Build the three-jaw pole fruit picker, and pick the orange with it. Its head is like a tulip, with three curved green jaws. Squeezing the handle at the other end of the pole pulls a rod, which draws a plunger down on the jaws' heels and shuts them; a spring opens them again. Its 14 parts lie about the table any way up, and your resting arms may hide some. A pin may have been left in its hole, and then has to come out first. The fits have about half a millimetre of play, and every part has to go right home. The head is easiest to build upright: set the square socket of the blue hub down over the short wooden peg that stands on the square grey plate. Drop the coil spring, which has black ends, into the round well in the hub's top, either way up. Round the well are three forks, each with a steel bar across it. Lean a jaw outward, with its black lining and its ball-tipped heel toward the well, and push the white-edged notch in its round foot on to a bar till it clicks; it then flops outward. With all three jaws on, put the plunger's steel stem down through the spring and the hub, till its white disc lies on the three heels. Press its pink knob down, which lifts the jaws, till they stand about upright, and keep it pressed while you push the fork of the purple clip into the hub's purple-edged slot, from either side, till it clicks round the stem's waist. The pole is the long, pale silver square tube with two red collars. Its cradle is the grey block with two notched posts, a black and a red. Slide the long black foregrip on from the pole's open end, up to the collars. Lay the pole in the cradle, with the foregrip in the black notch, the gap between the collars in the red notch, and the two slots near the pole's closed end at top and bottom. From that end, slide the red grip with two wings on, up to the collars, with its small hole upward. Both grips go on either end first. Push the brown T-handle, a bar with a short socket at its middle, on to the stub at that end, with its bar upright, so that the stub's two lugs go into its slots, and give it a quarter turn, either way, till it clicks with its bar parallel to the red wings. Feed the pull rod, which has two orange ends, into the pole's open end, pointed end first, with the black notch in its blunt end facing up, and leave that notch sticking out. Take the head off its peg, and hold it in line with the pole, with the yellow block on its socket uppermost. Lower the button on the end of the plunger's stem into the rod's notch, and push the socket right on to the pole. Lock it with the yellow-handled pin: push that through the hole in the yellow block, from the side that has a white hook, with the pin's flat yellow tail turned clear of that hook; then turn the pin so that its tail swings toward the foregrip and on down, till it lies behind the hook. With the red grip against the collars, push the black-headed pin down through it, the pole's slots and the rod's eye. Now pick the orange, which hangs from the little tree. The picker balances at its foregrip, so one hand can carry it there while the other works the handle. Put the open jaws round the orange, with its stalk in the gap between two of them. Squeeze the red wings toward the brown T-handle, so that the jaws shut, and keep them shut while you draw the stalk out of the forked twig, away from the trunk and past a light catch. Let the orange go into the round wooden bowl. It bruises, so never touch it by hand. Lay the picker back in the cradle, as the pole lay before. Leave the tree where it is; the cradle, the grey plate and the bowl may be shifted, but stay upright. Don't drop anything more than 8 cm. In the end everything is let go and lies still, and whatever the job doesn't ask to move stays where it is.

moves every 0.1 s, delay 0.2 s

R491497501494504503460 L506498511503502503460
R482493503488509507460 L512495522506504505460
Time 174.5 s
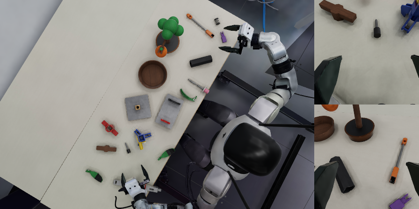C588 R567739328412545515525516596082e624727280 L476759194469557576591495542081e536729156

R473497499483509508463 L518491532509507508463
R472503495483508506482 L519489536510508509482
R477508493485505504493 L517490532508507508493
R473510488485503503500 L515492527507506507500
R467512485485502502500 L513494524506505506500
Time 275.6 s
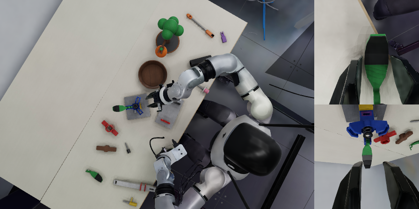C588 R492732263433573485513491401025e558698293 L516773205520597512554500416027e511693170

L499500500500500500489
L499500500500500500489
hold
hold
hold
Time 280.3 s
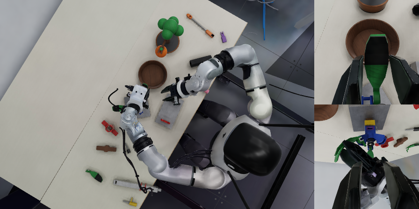C588 R507730269433573485513491401025e571697300 L492744279532561573593495463027e501702209

L495490504503498502490
L495490503503498501490
L496491503503499501490
L496492503
L496494502
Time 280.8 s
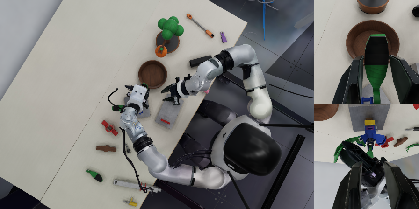C588 R507730269433573485513491401025e571697300 L492743279532560574593495463027e501702209

L497496501
L502501499
L504502499
L504502500
L503502500
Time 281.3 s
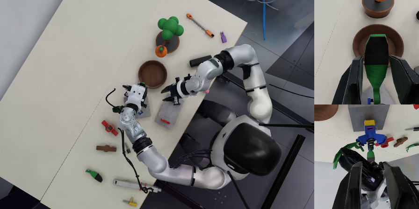C588 R507730269433573485513491401025e571697300 L490741280529558576594498465027e501702209

L502502500
L501502500
hold
hold
hold
hold
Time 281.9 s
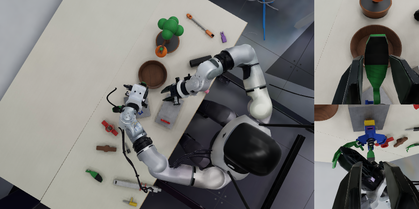C588 R507730269433573485513491401025e571697300 L491741280531558575593497464027e501702209

L497501499500499499490
L494500498501497498490
L492499498502496498490
L494497499502497498490
L495497499
L497498499
hold
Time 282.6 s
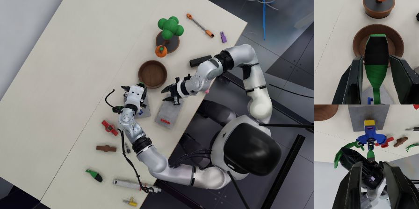C588 R507730269433573485513491401025e571697300 L489741280529557577594496467027e501702209

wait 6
L499499500
hold
L498500499
L499501499
L498503497
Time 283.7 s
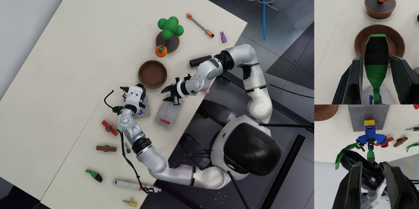C588 R507730269433573485513491401025e571697300 L488741280529556577595495468027e501702209

L498504495
L498503495
L498504495
L499505495
L499505496
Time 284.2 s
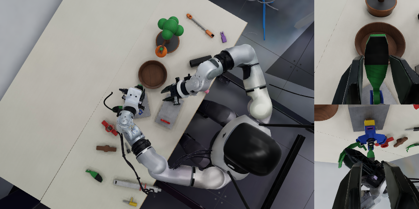C588 R507730269433573485513491401025e571697300 L487742278529556578595495468027e501703208

L498505495
L498506494
L498507493
L497506494
L498506495
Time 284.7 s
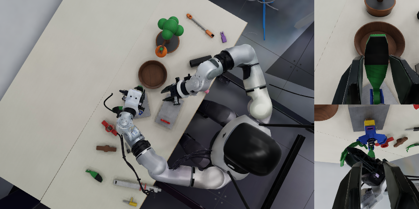C588 R507730269433573485513491401025e571697300 L487742277530555578594496467027e501704207

L498504497
L499503498
L499503497
L498503498
L499503498
L498503498
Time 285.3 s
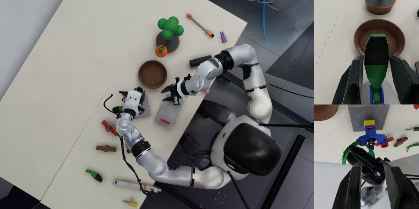C588 R507730269433573485513491401025e571697300 L487743276530555578594495467027e501704207

L499503498
L499503498
L499502499
L499502499
L500500500
L501498501500500500490
L501498501501500500514
L501498500501500500510
L501497501501501500506
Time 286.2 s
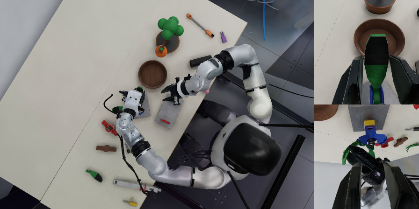C588 R507730269433573485513491401025e571697300 L487743276530556577594495467029e501704207

L504493505503502500500
L503493506503502500500
L503492506503502500500
L503492505503501500500
L502493504
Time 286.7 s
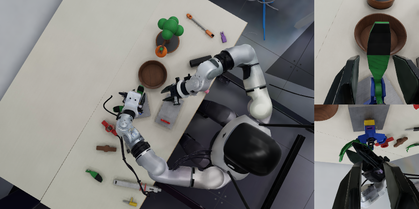C588 R507730269433573485513491401025e571697300 L486745275529558577595495468037e501704206

L502495504
L500498502
hold
hold
hold
